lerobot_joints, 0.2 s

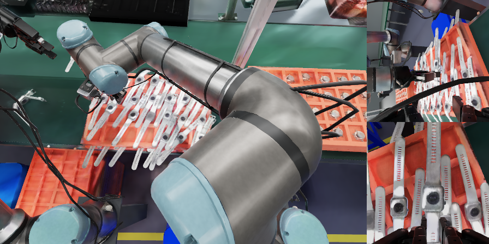R joints 132 -57 77 -111 -90 67, 434 263 116, 0 1 -100, 42 91 1, 21. L joints 109 -51 56 -44 -129 64, 535 454 257, -37 -79 -49, 21 44 -87, 53. Camera 72 -6 755, 39 1 -92, 2 -100 0
{"right_j1.pos": 131.5, "right_j2.pos": -56.6, "right_j3.pos": 77.5, "right_j4.pos": -111.3, "right_j5.pos": -89.6, "right_j6.pos": 66.9, "right_grip.pos": 24, "left_j1.pos": 109.2, "left_j2.pos": -51.2, "left_j3.pos": 56.5, "left_j4.pos": -43.8, "left_j5.pos": -128.7, "left_j6.pos": 63.7, "left_grip.pos": 60}

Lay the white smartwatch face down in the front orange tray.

{"right_j1.pos": 131.8, "right_j2.pos": -56.0, "right_j3.pos": 76.9, "right_j4.pos": -110.7, "right_j5.pos": -90.3, "right_j6.pos": 67.1, "right_grip.pos": 0, "left_j1.pos": 109.3, "left_j2.pos": -51.5, "left_j3.pos": 56.6, "left_j4.pos": -44.6, "left_j5.pos": -128.1, "left_j6.pos": 63.1, "left_grip.pos": 60}
